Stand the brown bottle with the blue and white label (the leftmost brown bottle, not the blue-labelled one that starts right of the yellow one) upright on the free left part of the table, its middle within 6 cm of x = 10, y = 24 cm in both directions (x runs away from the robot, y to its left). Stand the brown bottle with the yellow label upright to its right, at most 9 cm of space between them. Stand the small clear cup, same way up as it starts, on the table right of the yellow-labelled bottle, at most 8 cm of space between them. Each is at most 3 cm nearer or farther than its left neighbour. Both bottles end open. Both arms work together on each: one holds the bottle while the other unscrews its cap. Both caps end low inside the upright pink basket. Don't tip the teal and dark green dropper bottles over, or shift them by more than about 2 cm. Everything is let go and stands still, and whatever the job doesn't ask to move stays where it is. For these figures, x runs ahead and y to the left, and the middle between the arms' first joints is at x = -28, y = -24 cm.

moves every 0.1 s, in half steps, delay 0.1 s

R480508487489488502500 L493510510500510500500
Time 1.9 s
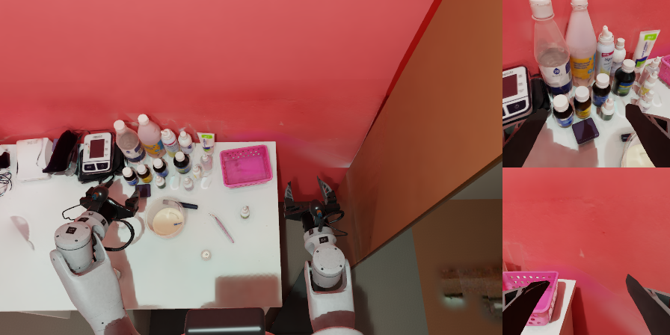C567 R538782362485524596599502515082e552775219 L413785359520558579597498477083e430779241

R458516473478474503500 L486520519503520500500
R454512468476470505500 L476524522503520500490
R456512469476472505500 L478524523501520498490
R456512472478472503500 L480520523500520500489
R453510472478472503500 L479518522502518501493
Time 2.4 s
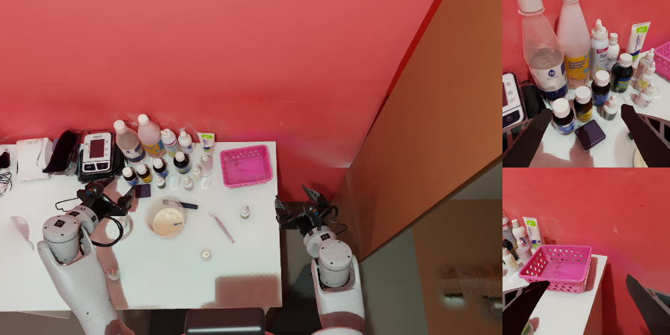C567 R527787354464542583593511535082e559774222 L410790363533556576592498461072e422777246

R453512470477476500500 L484516521503518500492
R450512467478478499500 L487518518501516498495
R445510466480480497500 L487514518500514500493
R445510466482482494500e526496532 L488512516500514500495
R442508464483486492500e570474543 L489510514500512500494e461480516
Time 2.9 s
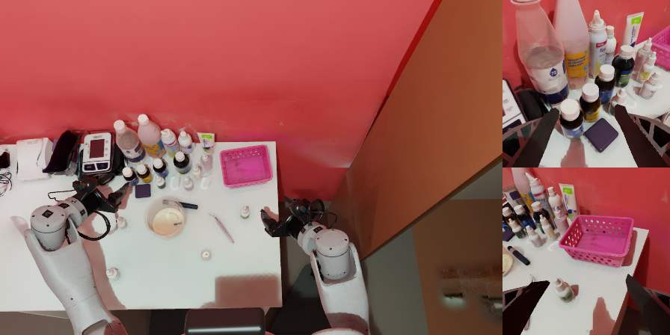C567 R514792346449558564585520550082e567773230 L406794367545555571585499447060e414774252

R445510464486488489500 L490510513500510500500e463480510
R444514458488490483491 L488512509502510501500
R442512457489492482491e558462576 L491510508500508500500
R438510456489494482489e531474581 L493508510500508500500
R441508458490496480494 L494506511502508501500
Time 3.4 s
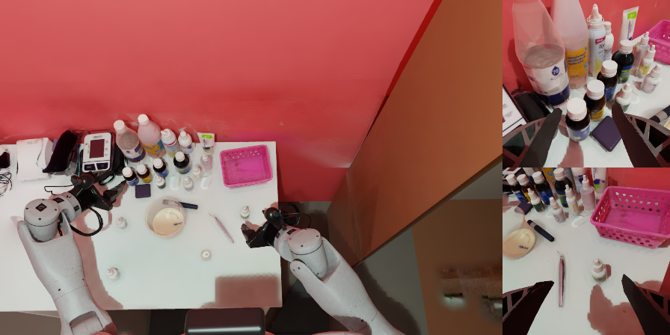C567 R502795337452570552583518552074e583766243 L404797370550554567580499441055e408770256

R437506458492496481492 L493506510500508500493e473482510
R434504458492496481494e459514572 L494506508501508498493e471480508
R436504459490496483491e442520567 L489508504499506502495
R437506460490496483494 L494508505
R437510460490498483492 L495504506500504500500
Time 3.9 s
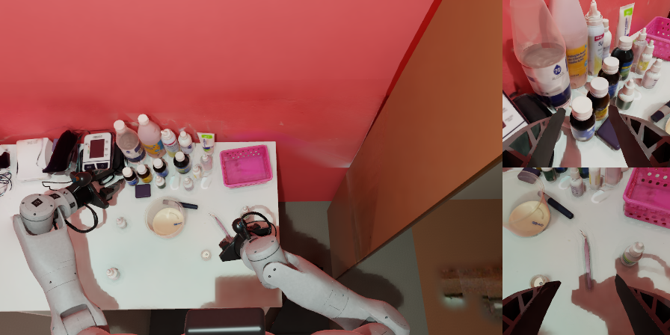C567 R487798325467584543585507552059e575767263 L403798372555554564576500435048e403766260

R437512460490498483494e486422662 L496506505501506498500
R468506483498496489500 L498502503e480486503
R486514499506494489495 L498502503500502500500e480486500
R475528486498496493500e477482538 L494508501498504503500
R469526482496496495500e475476544 L496506502
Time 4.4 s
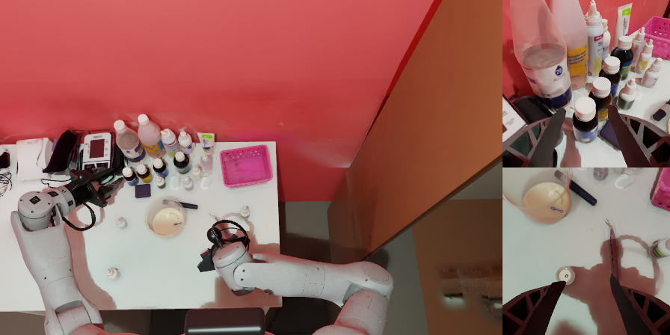C567 R476800319475589539585501553051e569761282 L402799373557553563574500433047e400764261

R479520494 L496500505500502500495
R480520493500496500500 L498502503500502500495
R486518495e494484521
R489516494e495478526 Le485490496
R493510500501496498500 L500502500500502500500e484488495
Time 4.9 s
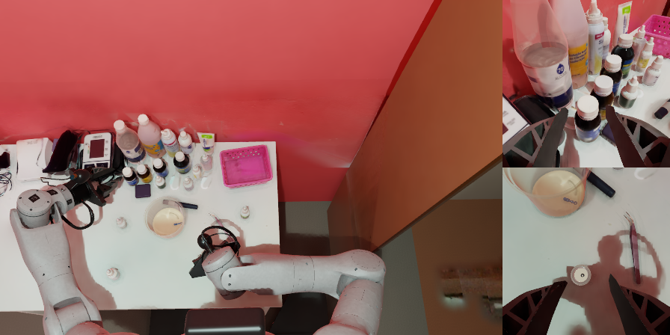C567 R470807315475590536584501555048e565757289 L402799374559553562573499431043e399762263

R492510497 L495508496
R492508497
R492510497e493480522 L500498503
R491510496e494476525
R496504502
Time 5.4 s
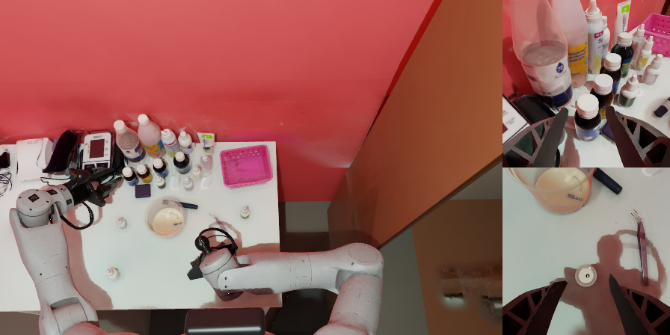C567 R468809315475590536583501556048e564754292 L401800374559553561572499431043e397761263

hold
Le488492499
Le490492500
L497504498
hold
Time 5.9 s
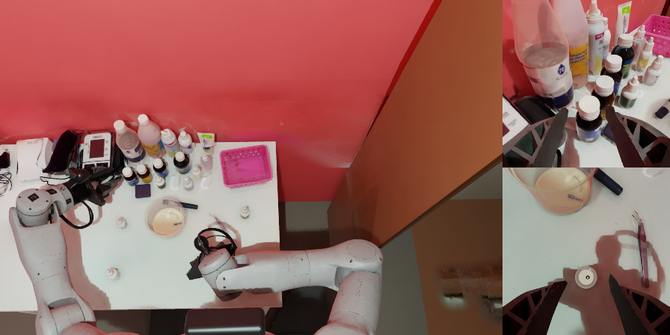C567 R468809315475590536583500556048e563753294 L401800374559553561572500431043e396760262

hold
hold
hold
hold
hold
